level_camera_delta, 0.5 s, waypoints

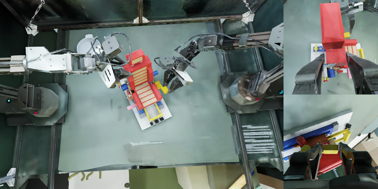R 108 766 229, -47 66 -58, 40 -43 -81, 30. L -57 616 259, 71 67 22, 42 -16 -90, 39. Camera 861, -1 97 26, 100 1 0

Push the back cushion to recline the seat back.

R500500500501501500470 L492503517488500493500
